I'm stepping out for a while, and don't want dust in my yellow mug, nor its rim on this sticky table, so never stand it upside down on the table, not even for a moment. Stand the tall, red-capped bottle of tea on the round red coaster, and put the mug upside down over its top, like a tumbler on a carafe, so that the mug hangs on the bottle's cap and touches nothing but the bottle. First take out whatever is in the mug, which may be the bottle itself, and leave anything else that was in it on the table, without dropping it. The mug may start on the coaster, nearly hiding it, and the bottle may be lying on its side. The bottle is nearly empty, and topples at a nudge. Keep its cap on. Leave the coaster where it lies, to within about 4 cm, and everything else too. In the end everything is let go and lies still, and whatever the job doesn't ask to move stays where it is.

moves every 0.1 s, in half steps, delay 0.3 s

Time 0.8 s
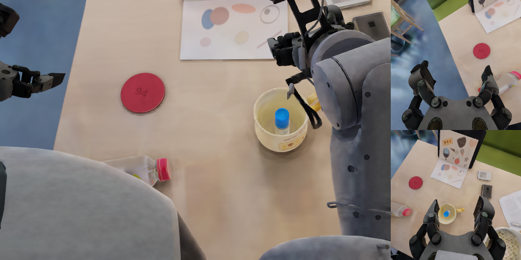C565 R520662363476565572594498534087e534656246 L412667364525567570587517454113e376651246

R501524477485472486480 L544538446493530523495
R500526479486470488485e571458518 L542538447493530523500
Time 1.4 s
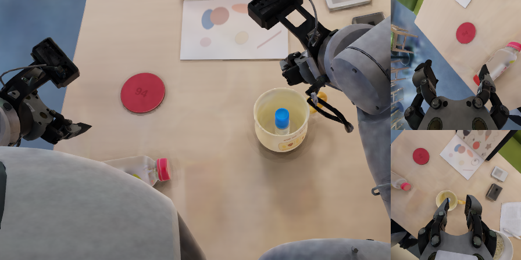C565 R518668356464578551578495562039e552649250 L425679348526578558563532429101e369649245

R496520489491484492500e548454521 L522522464496516514500
R500530481488476487500 L527528454496522520500
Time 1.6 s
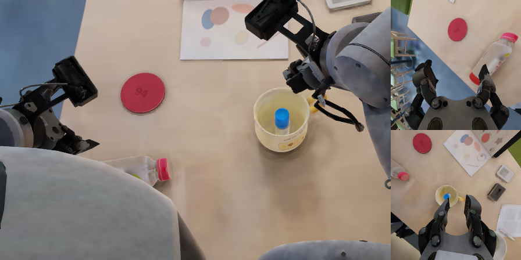C565 R518672353464584541569495572036e559644252 L430683341524582553550536421101e368649245

R498522486491482490500 L525522461496518514500
R495520489491486492500e524470524 L522520464497516511500
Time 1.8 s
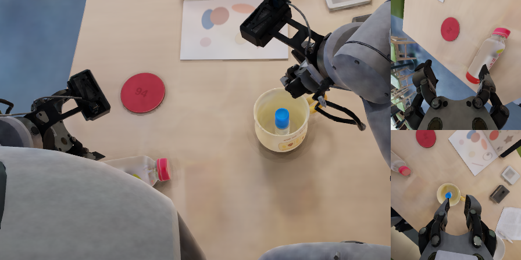C565 R517674352463586536565496576036e563641254 L432685338523583550544537418101e367648245

R491524486489482493500e530464528 L520522458497518516500
R498526486491482490500 L524524455496520514500
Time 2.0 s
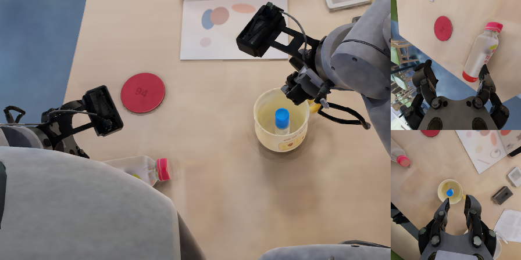C565 R517677350464588530559497581036e566638256 L435688333522586547535538414101e367649246

R497520490493486492500 L518518465497516511500
R493516492494488495500e513478521 L514514472497512509500e516504484
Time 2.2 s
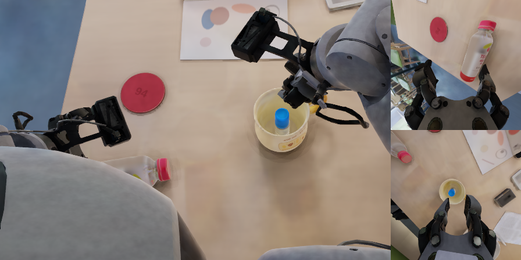C565 R515679348464590525554498584036e568635258 L436690329520587545529539412101e367649246

R492512494495490497500e517472522 L512512477498508507500e521504481
R503510495496494495500 L510510478497506505500
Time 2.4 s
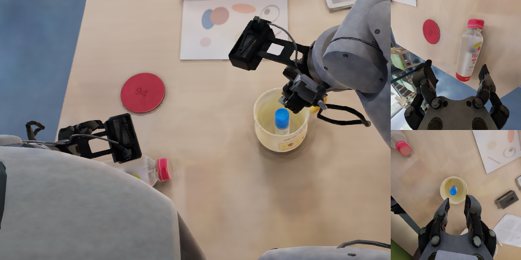C565 R515682347466592520549499587036e569633261 L438692325519588543521539410101e368649246

R499508498497496497500 L507510481497506505500
R497506497 L507506487
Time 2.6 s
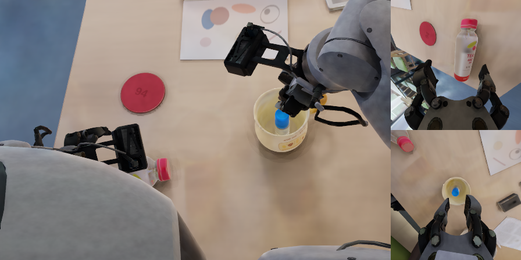C565 R513683346466593517545501589036e570632262 L440693323517589542516539409101e369649245

R495506497497496499500e513478515 L505506488499504503500
R494508495497494499500e514474517 L506508486499506504500
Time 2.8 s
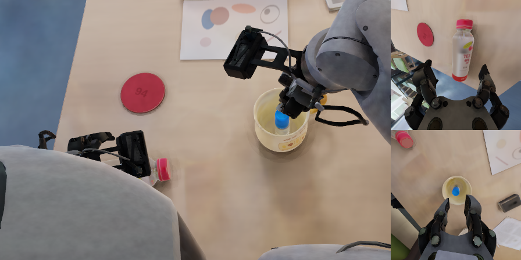C565 R514684345467593515543501590036e571630264 L440694321517590541514539409101e370649244

R503508497497494497500 L506508486499506504500e514500485
R502504499 L505506488e516500483
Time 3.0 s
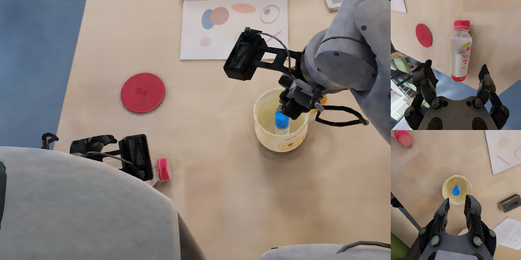C565 R513685345467593514542502591036e571630264 L441694320516590540513538409101e370649244

L502504493
Re504492507
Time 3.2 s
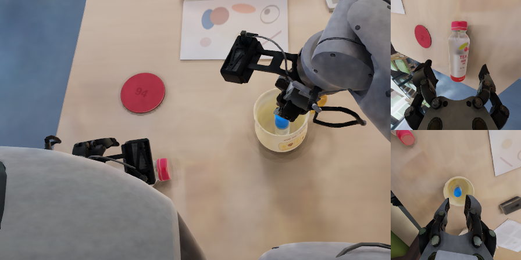C565 R513686344468594512540502591036e572628266 L441695319516590540510539408101e371649243

Re504492505
hold
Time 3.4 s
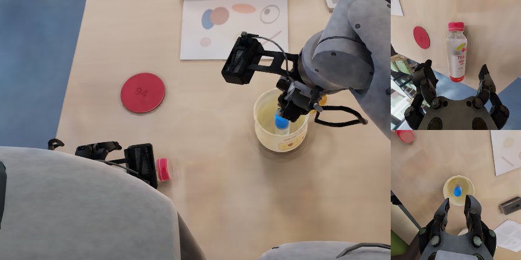C565 R513686344468594511540502592036e572627266 L442696318516591539509538408101e372649242

hold
hold
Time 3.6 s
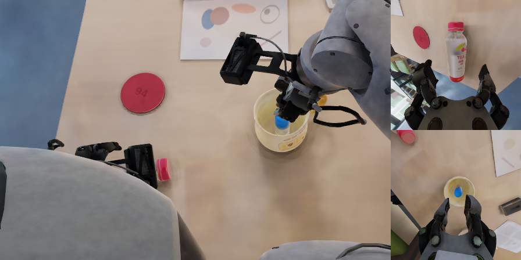C565 R512686344467594511539503592036e573627266 L442696318516591539509538408101e372649241

R500506500 L501506502
R498512501 L502510506
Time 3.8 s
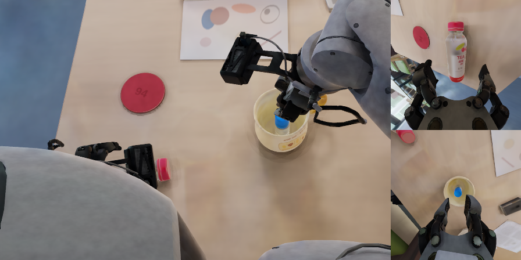C565 R513686344468594511539503592036e573627267 L442696318516591539509538408101e372649241

R497524503 L504522511
R492534502 L506530519
R487542500e494506508 L507538523
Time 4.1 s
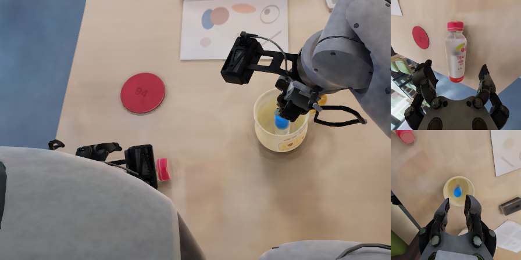C565 R513687345468594511540502592036e573627267 L442697318516591539509538408101e372649241

R487544500e493506511 L508542525
R492534502 L507540523
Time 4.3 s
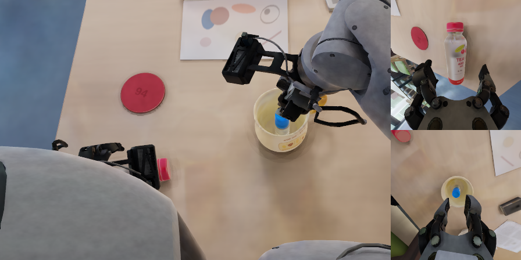C565 R513689346468594512540502592036e572627267 L442699319516591539509538408101e372650242

R492524502 L506536519
R492514500 L506526513
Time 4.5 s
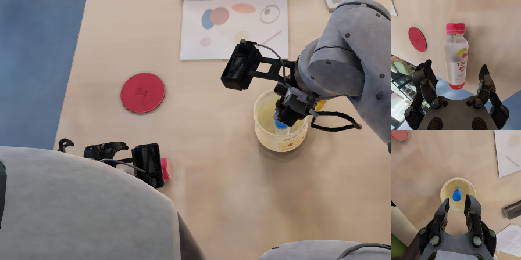C565 R512693345468594511540503592036e571628267 L443703321516591539509538408101e373650244

R493510498 L505520511
R495506497500498500464 L506510506
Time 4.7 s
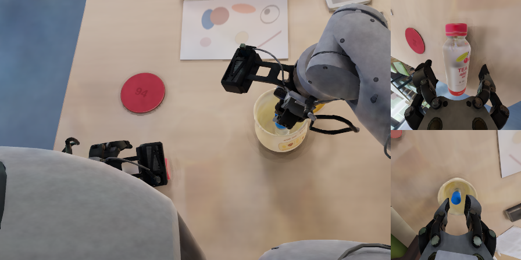C565 R512696346468594512540502592036e571629268 L443707323516591539509538408101e373651246

R494506495500498500464 L506504505
R497504497498500501476 L505502503500500500460
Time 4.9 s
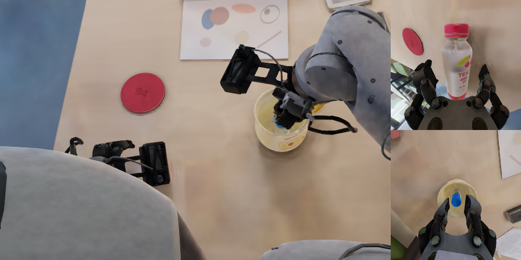C565 R512697346468594512540502592036e570629268 L444710324515591539509538408101e373651247

R496504495498500501478 L503502501500500500460
R495504497500500500478 L503500501500500500460
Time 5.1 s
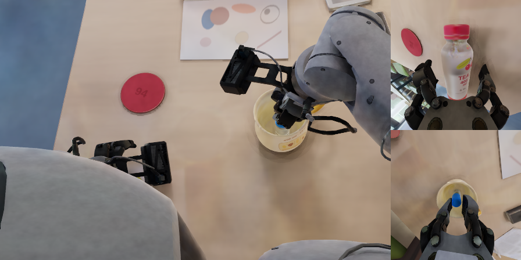C565 R511697346468594512540502592023e570629268 L444711325515591539509538408101e374651248

R495504497500498500478 L503500501500500500470
R496494495 L503500501500500500475
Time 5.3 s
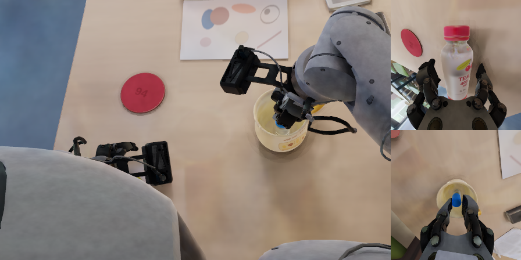C565 R511698346468594512540502592023e570629268 L444711325515591539509538408080e374651248

R497482497 L502498499500500500476
R499458498 L502490499499500498476
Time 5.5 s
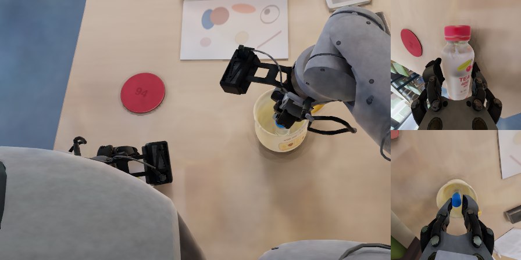C565 R511698346468594512540502592023e570630268 L444711325515591539509538408065e374651248

R501436504 L502482499
R503422510 L501472504504500492490
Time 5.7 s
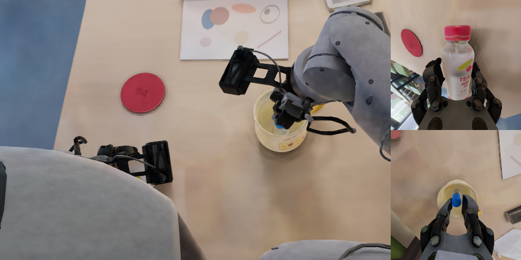C565 R511697346468594512540502592023e570630268 L444711325515591539509538408065e374651248

R503418510 L499470504504498486490
R505432509e521460514 L497476503503498489490
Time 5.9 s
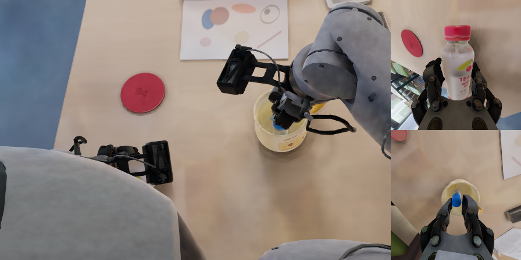C565 R510693345468594510539504592023e571628268 L445710325516591539509538408065e374651248

R505432509504504499490e521456514 L499470509505498482490
R508426506501506497490 L502462512506498471490
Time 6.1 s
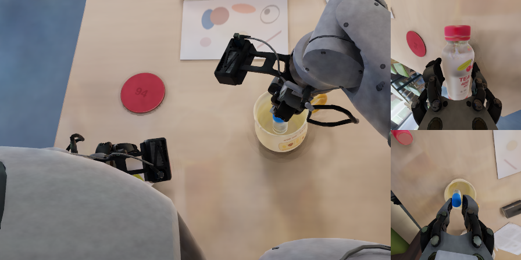C565 R510686345468594510539504592023e572626269 L445708325519590540510538408065e373651248

R507428508502512499490 L495462518508496466490
R507440515504516499490 L495466523508496464490
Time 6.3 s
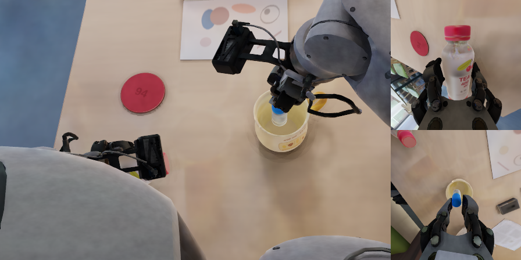C565 R510680345467594510540504592023e574623270 L445705326523588541513539409065e371650246

R511458515504520499490e514466506 L496468526508496464490
R512468517504524501490e516462503 L496466533508494466490
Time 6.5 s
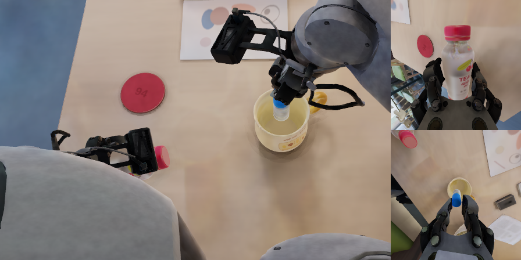C565 R511675345468594510541504591023e575620271 L446702327531585542516539409065e368649245

R523480520501524497490 L497468537508496466490
R522486524502524499490 L496470541508496466490
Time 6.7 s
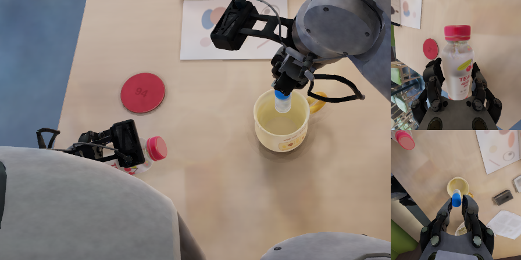C565 R511668346469594513549504587023e576618272 L446697329544577545524538411065e363646243

R524496528502526499490 L493472546506496467490
R525500532502526499490 L496472547506496465490
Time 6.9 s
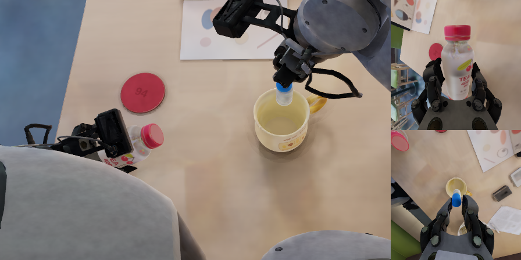C565 R513666348471594517556503583023e578615272 L447693333553569548531537412065e360644243

R528506535500524500490e503484510 L496472554508494464490
R526510538503524501490e503484510 L496474556508494464490
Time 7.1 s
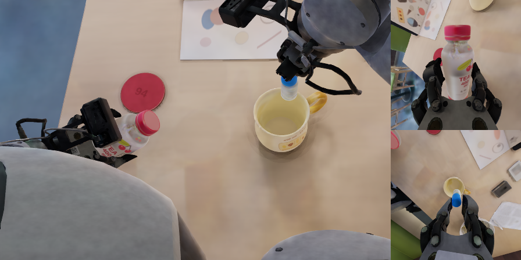C565 R515665350472594518561503579023e578614272 L447691336559563550535536414065e359644243

R533516538502526499490 L498476555508496464490
R535524537500526500490 L499476557508496464490
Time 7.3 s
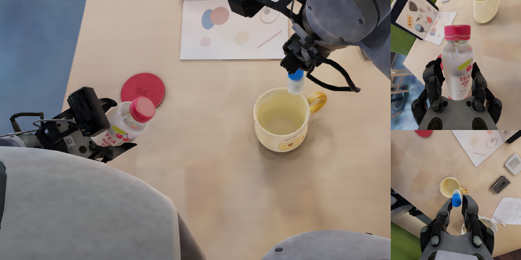C565 R518666352474594521569502573023e578614273 L447688340567553552540533414065e358644243

R530532537500526500490 L500478559508496464490
R528538537500526500490 L500482559508496464490
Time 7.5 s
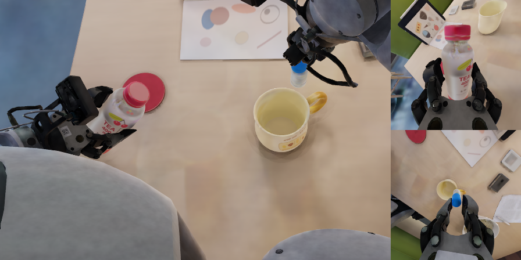C565 R521667357476594524576503565023e578613274 L448684346574540555547528416065e359645245

R525546534500524500490 L501486556508494464490
R526550536500524500490e488510516 L501488556508494464490
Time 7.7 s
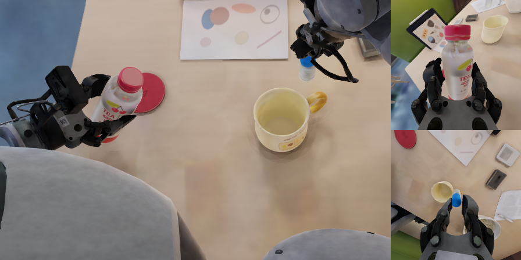C565 R525670361479594527582502557023e577613275 L448682351578528556551524417065e361646248

R524552530498522501490e488510516 L503492549506496467490
R521544527498520501490 L502496541504498472490
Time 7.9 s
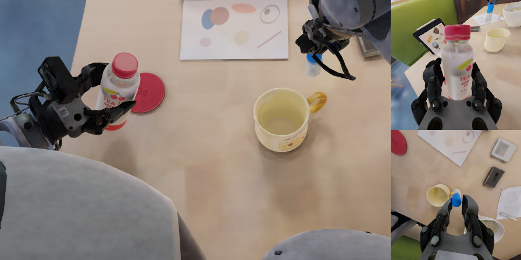C565 R527673363481594528586502551023e576615275 L448680356580519557554520418065e363647251

R514534525500516500490 L504498532504498478490
R506518513500508500490 L502498520503498489490
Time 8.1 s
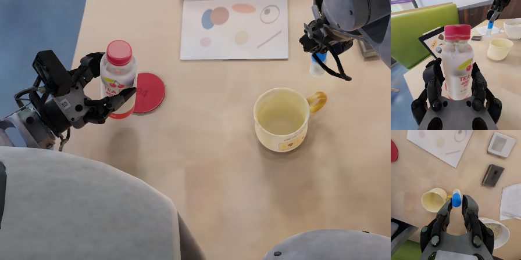C565 R531679367484594530591502542023e575616277 L448679362580504560559514420065e367650256

R504518507500506500490 L502498514503500491490
R507518510500508500490 L502496514502500487490
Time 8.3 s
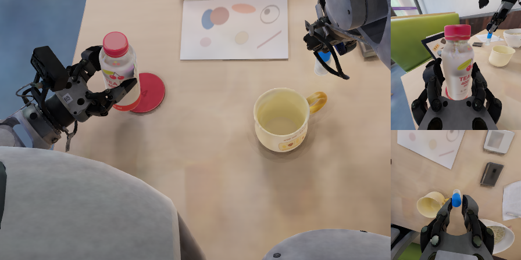C565 R532682370485594530593502537023e574617278 L448678365580498560560510421065e370651259

R507522508500508500490 L503500516503500489490
R503516510501506502490 L502498514503500491490
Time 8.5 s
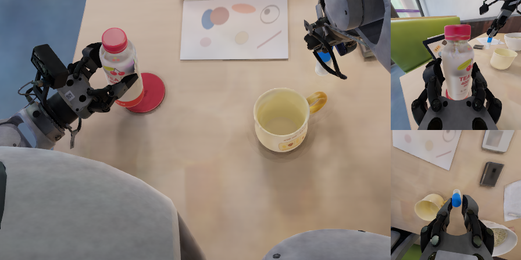C565 R533685371487594531594502533023e573618279 L448678368579492561561508421065e372651262

R504514507500504500490 L502498512501500491490
R502510506 L502498508
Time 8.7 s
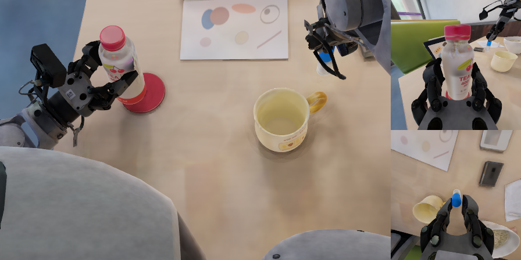C565 R534687372488594531595502530023e572619280 L448678369579488561562506421065e374652264

R502510506500504500490 L502498506501500496490
R502512506500506500490 L502496508502500493490
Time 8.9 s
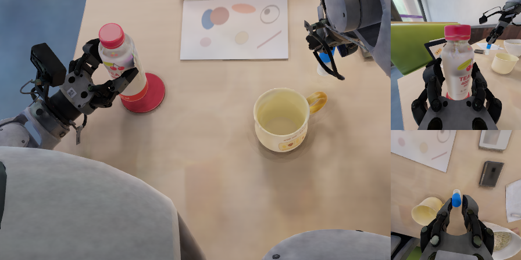C565 R535689373488594531596503529023e572620280 L448678370578485561562504422065e375652266

R504512505 L502498508501500491490
R501508504 L502498506
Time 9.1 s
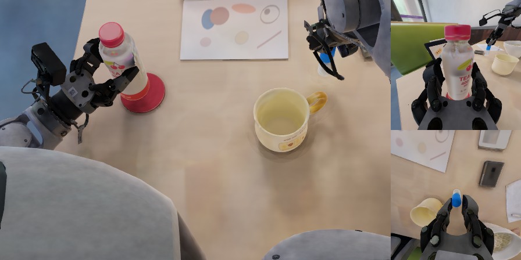C565 R535690373488594531596502528023e571620280 L448679371578484561562503422065e376652267

hold
L503496501
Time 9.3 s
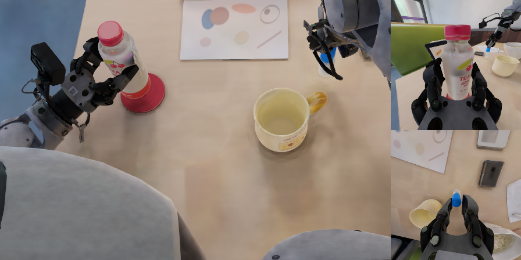C565 R536691374489594531597502526023e571621281 L448678371577482561562502422065e376652268

L502496499
L502496499
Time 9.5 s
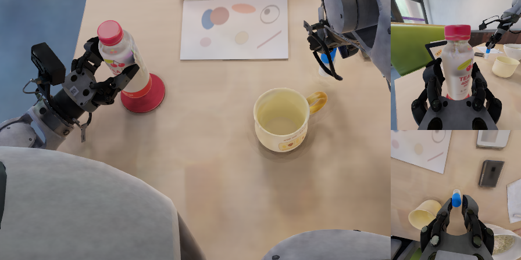C565 R536691374489594531597502525023e571621281 L448679372577481561562501422065e377652269

R500506500 L503506501
R499514498 L503514501
R501524496 L503526501
R501528496 L501530502
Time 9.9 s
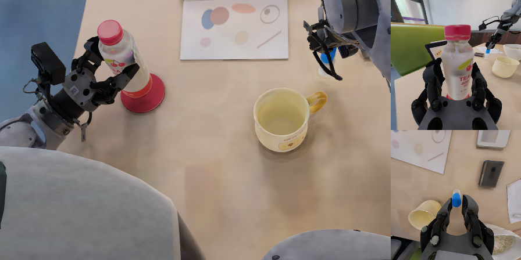C565 R536691374489594532597502526023e571621281 L448678372577481561562501422065e377652269

R501526496 L501530504
R499524496 L501526504
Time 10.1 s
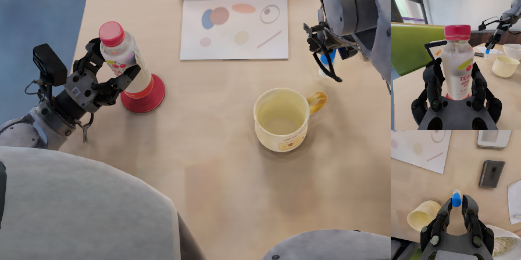C565 R536693374489594532597502526023e570621281 L448680372577480561562501422065e378652270

R499514498 L503514501
R499508498 L503506501
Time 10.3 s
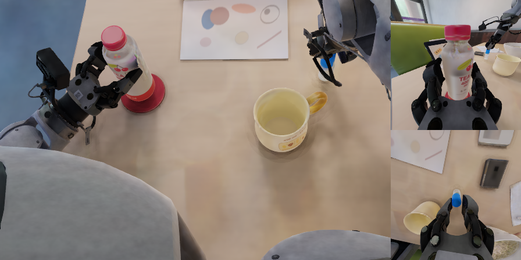C565 R536695374489594532597502526023e570622281 L448682372577480561562501422065e379652272

R501502502500502500522 L501502502503498501540
R500502500500502500522 L500504500503498501540
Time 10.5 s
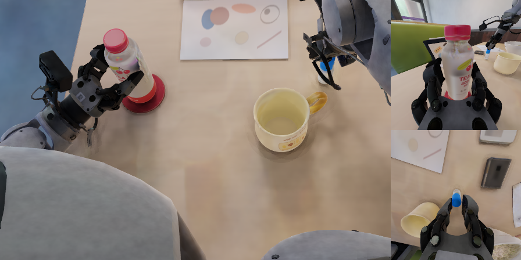C565 R536698373489594532597502526023e570623281 L448685372577480561562501422065e380652274

R500502500500500500519 L500504500500500500532
R500500500500500500505 L500504500498500501513
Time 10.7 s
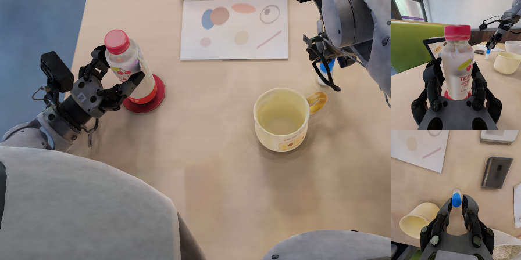C565 R536698373489594532597502526024e569623281 L448686372577480561562501422068e381652274

R501490497
R503482495
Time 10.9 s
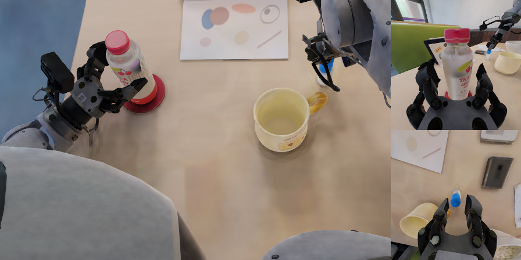C565 R536699373489594532597502525041e569623281 L448686372577480561563502422096e381652274

R502466487504500501500 L492502494
R505456482507502502500 L484500488
